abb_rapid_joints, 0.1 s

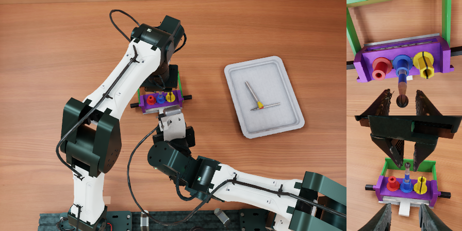R joints 66 89 41 13 45 28, 267 44 147, 89 22 -40, 23 -97 -1, 24. L joints -27 121 107 -75 0 -24, 367 64 114, 0 0 -100, -5 -100 0, 21. Camera 17 19 892, 33 1 -95, -2 -100 -2
T_ROB_R: MoveAbsJ [65.7,88.8,40.5,12.6,45.2,28.0], vmax, fine, tool0;
T_ROB_R: g_MoveTo 24.3;
T_ROB_L: MoveAbsJ [-27.2,121.4,106.6,-75.0,0.3,-23.7], vmax, fine, tool0;
T_ROB_L: g_MoveTo 21.3;

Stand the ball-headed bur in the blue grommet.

T_ROB_R: g_MoveTo 23.0;
T_ROB_L: g_MoveTo 16.0;
